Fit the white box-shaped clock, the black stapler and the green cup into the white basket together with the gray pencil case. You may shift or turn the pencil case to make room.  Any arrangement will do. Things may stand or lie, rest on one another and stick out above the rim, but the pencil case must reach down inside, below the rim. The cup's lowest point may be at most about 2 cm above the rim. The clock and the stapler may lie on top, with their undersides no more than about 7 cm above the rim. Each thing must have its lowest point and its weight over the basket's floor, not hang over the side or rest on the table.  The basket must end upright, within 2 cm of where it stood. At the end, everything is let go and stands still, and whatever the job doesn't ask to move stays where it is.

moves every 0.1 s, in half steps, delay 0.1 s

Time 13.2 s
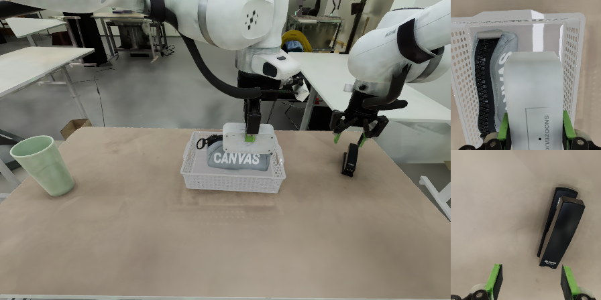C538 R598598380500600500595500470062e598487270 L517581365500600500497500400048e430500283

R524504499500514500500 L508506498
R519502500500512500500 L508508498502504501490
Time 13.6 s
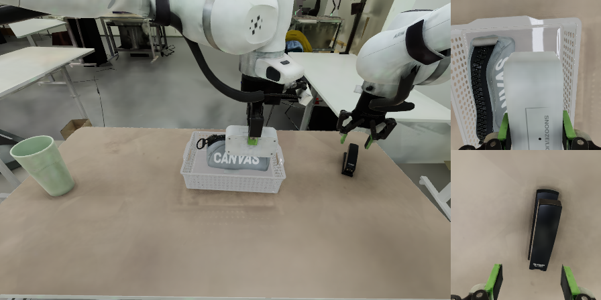C538 R602599379500600500592500461062e599487269 L518583364500600499495499400048e431501283

R513504501501508498500 L506508499500502500490
R513504501501508498500 L506506499
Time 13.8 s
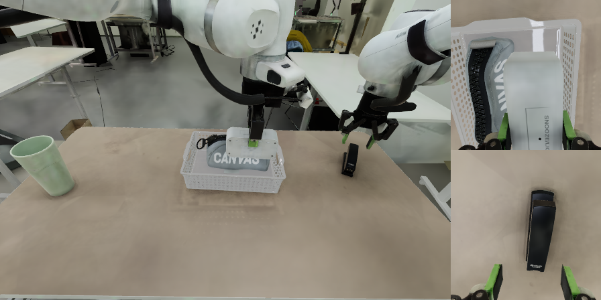C538 R604599379500600500591500458062e599487269 L519584363500600499494499400048e431501283

R515502502500508500500 L506502499
R513502501500508500500 L503498502
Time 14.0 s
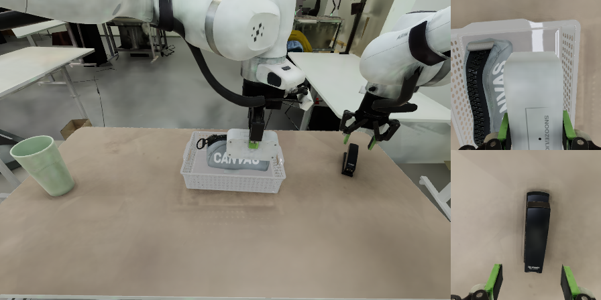C538 R605599379500600500590500456062e600487270 L519585363500600499493499400048e432501284

R508502503 L502496504
R503502502 L501496503
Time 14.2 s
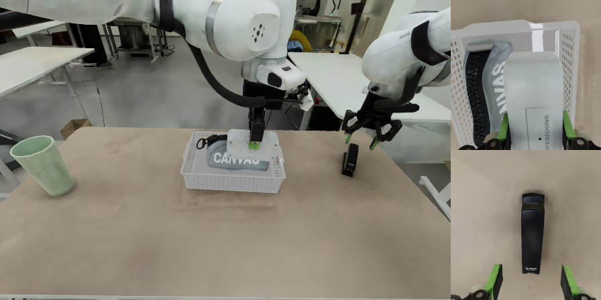C538 R606599379499600500589501454062e600487270 L519585363500600499493499400048e432501284

hold
hold
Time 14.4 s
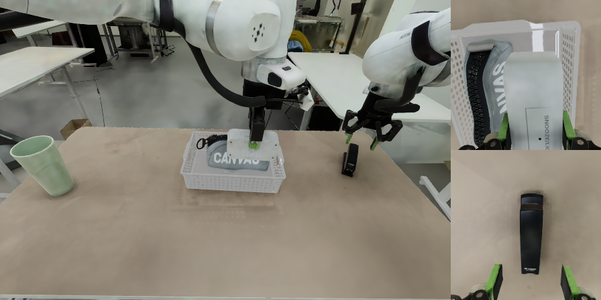C538 R606599379500600500588500453062e600487270 L519585363500600499493499400048e432501284

hold
hold
hold
